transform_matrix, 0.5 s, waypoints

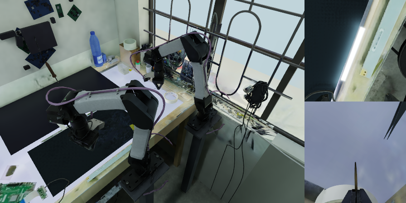R 327 -209 69, -2 0 -100, 59 -81 -1, 0. L 189 351 157, -1 0 -100, -94 -34 1, 39. Camera -330 493 856, 52 -51 -69, -70 -72 0
right matrix: 0.811 0.585 -0.020 0.327 0.585 -0.811 0.003 -0.209 -0.015 -0.014 -1.000 0.069; gripper: 0.000
left matrix: 0.345 -0.939 -0.013 0.189 -0.939 -0.345 0.002 0.351 -0.006 0.012 -1.000 0.157; gripper: 0.039

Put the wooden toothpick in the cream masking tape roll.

right matrix: 0.889 0.457 -0.005 0.279 0.457 -0.889 0.002 -0.232 -0.004 -0.004 -1.000 0.063
left matrix: 0.345 -0.939 -0.013 0.189 -0.939 -0.345 0.001 0.351 -0.006 0.012 -1.000 0.156
